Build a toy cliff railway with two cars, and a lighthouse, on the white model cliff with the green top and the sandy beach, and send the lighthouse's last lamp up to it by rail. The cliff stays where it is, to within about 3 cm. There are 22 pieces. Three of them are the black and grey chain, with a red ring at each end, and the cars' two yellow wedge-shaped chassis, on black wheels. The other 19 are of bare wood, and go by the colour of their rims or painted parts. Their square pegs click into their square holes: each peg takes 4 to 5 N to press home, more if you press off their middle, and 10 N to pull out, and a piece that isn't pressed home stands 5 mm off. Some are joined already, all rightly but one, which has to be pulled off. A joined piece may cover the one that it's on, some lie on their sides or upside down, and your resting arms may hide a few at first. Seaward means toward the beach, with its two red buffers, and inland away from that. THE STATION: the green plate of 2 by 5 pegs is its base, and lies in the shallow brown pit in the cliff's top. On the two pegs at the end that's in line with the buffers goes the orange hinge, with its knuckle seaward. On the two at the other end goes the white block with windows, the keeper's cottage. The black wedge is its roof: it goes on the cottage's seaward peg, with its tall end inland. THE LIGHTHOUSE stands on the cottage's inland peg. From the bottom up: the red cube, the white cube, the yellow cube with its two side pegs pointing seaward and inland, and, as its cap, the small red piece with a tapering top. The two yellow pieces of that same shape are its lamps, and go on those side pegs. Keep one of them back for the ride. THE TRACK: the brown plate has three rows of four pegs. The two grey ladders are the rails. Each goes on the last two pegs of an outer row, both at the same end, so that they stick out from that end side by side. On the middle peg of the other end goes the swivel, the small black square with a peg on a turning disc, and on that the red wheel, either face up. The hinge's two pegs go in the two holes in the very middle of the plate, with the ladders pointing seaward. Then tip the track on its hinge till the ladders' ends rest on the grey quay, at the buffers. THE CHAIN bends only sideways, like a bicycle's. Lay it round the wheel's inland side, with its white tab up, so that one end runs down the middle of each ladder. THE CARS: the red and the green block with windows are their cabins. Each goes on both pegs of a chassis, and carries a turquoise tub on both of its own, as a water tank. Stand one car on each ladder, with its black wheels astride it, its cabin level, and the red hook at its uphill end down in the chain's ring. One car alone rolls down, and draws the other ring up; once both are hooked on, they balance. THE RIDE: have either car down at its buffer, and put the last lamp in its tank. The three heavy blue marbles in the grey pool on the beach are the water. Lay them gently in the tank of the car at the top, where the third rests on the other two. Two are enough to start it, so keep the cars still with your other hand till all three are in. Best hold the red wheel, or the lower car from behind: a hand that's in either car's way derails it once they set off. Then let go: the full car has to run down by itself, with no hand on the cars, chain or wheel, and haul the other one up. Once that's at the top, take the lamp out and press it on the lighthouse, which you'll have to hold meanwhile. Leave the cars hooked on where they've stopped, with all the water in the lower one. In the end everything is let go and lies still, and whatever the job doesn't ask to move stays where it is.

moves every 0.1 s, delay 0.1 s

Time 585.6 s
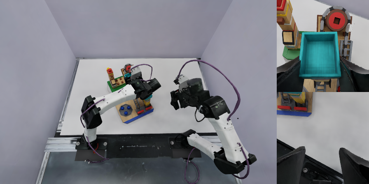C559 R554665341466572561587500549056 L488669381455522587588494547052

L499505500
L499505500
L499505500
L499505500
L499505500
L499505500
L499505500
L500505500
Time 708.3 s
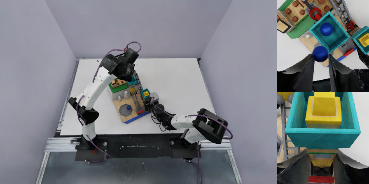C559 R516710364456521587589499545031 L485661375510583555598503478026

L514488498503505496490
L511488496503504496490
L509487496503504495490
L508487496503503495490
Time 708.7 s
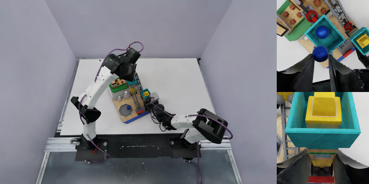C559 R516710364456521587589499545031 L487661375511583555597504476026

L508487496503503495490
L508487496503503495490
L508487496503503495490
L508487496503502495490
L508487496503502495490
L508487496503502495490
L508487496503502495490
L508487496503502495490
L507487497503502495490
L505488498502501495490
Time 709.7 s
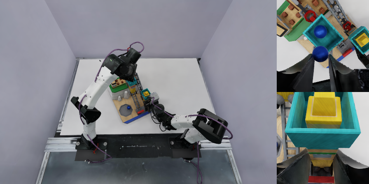C559 R516710364456521587589499545031 L488661375511583555597504474026

L502491499502501496490
L501493500501500497490
L500495500
L500495500
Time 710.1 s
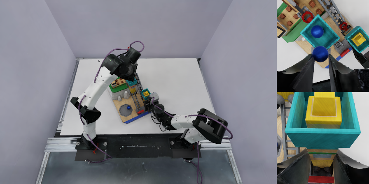C559 R516710364456521587589499545031 L489659374514582556596502473026

L500496500
L500497500
L500497500
L500497500
L500497500
L500497500
L500497500
L500499502
L501502505501499499490
L501507508501498498490
L502510510502497498490
L502513510502497498490
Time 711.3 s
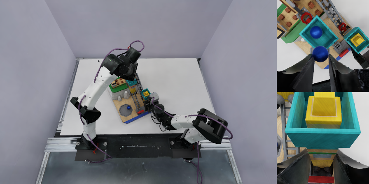C559 R516710364456521587589499545031 L490660375515582556596501473026

L502505508503497498490
L500500507504498497490
L499498505504498496490
L497502504503498497490
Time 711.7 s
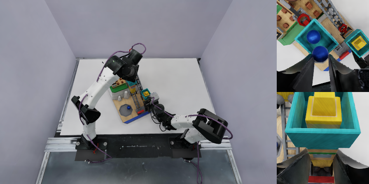C559 R516710364456521587589499545031 L491664376514582555596501473026

L497502503503498498490
L498501504503498497490
L498501504503498497490
L498499504503498498490
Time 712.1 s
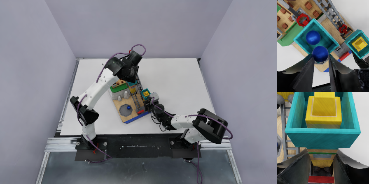C559 R516710364456521587589499545031 L491665376515582555596501473026

L497497504503498498490
L497496504503498498490
L497496503502498498490
L496497503502498498490
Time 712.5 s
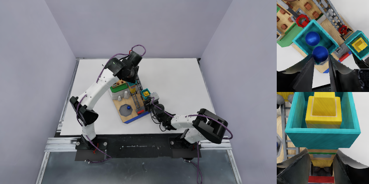C559 R516710364456521587589499545031 L491666376515582556596501473026

L496497502502498498490
L496497502502498498490
L496497502502498498490
L496497502502498498490
L496497502502498499490
L496497502
L497497503
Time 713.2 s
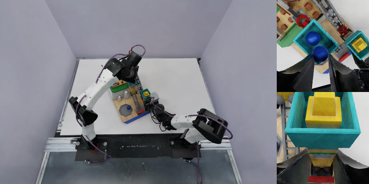C559 R516710364456521587589499545031 L491666376516581556596500473026

L497498503
L497497503
L497498503
L497498503
L497498503
L497498503
L497498503
L497498503
L497498502
L498499501
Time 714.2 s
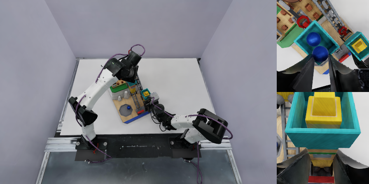C559 R516710364456521587589499545031 L491666377516581557596500473026

hold
hold
L498500500500499500514
L498500500500499500511
L498500500500499500509
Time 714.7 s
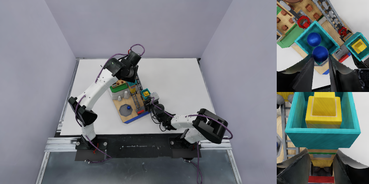C559 R516710364456521587589499545031 L491665377516580557597499474032

hold
L498503500
L499504500
L499504500
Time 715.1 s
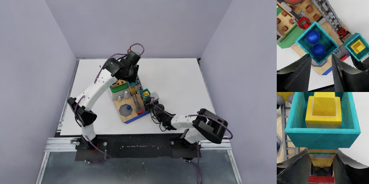C559 R516710364456521587589499545031 L491664377517580558597498474037

L499504500
L498504500
L499504500
L499504500
L498504500
L498504500
L498504500
L499504500
L499504500
L499504500
L499504500
L499504500
L499504500
L499504500
L499504500
L499504500
L499504500
L499504500
L499504500
L499504500
L499504499
L499504499
L500503500
L500503500
L500500500
L500497500501500500500
L500488499503500499500
L501479499505500497500
L501468497507501495500
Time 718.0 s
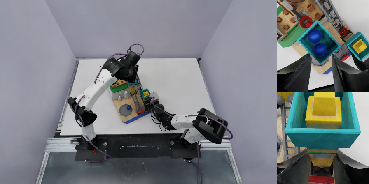C559 R516710364456521587589499545031 L490664377515580558597499475037

L501460494508501493500
L500464487507503494500
L498469479506504495500
L497480466504508497514
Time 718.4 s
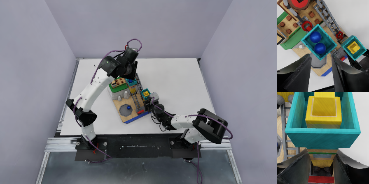C559 R516710364456521587589499545031 L490656377519575563597496475037

L497485455503511498514
L496494448501513499511
L499497449501515499500
L502500457501514500500
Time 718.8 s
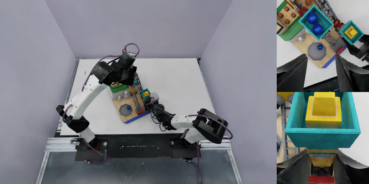C559 R516710364456521587589499545031 L487653364524575562595496468050

L504502458500515500500
L505503457500515499500
L504505453499516500500
L502505450499516500500
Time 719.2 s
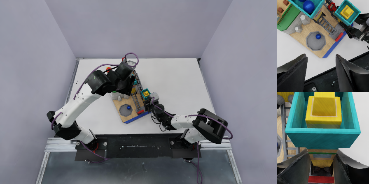C559 R516710364456521587589499545031 L486654351529576559591497458050

L502505450499517499500
L500508457499514500500
L499516466498514501500
L500521473498513502500
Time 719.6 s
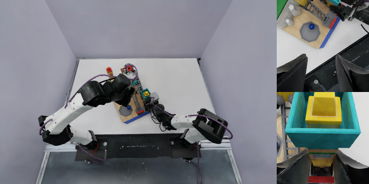C559 R516710364456521587589499545031 L485655338538575554584497445050

L501531488498513502500
L505535499499515500500
L508537510499515498500
L510537517500515497500
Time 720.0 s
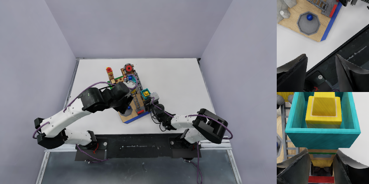C559 R516710364456521587589499545031 L482666334537580548579500439050

L514525514501514496500
L516525514502516495500
L516526515502517495500
L513529516502516495500
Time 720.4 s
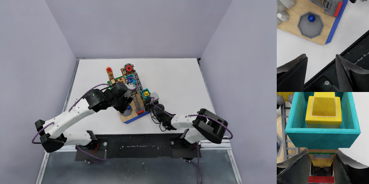C559 R516710364456521587589499545031 L481678339539581544575500434050

L512532517502516496500
L514532517502517495500
L515533518502517495500
L515536520502517496500
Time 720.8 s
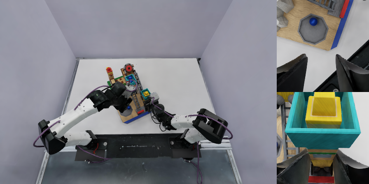C559 R516710364456521587589499545031 L480689344541582540569500428050

L515537520502518496500
L515535518502517496500
L514525514502515495500
L515519512502514495500
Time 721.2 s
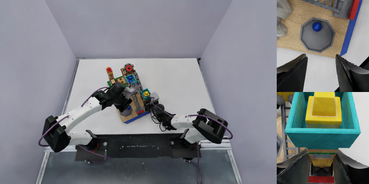C559 R516710364456521587589499545031 L480702350543583535563500422050

L515515510502513495500
L513516508501512496500
L511517505501511496500
L510514503500510496500
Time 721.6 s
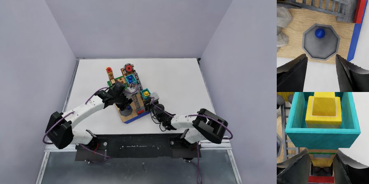C559 R516710364456521587589499545031 L481707354546582533557500418050

L510511502500509496500
L510507501500508496500
L509508500500507496500
L508509500500507497500
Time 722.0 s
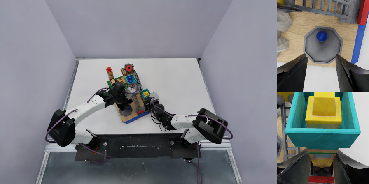C559 R516710364456521587589499545031 L481709355548582532555501416050

L508511500499507497500
L508510500499507497500
L508508498499507497500
L508505497499506497500
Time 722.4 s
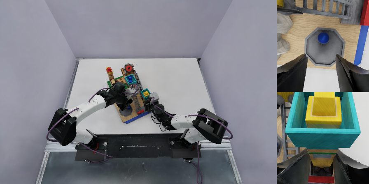C559 R516710364456521587589499545031 L481711356548582531554501416050

L508503496499506496500
L508503496499506496500
L508503496499506497500
L507504496499505497500
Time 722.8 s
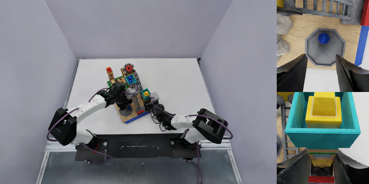C559 R516710364456521587589499545031 L481712357548582531553501415050

L507504495499505497500
L507503496499505497500
L507503495499505497500
L507503496499505497500
L507503496499505497500
L507503496499505497500
L507503496499505497500
L507503496499505497500
L507503496499505497500
L505502497499504498500
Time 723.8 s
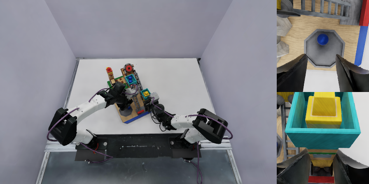C559 R516710364456521587589499545031 L482712356550581530551500414050

L504501498
L502500499
hold
hold
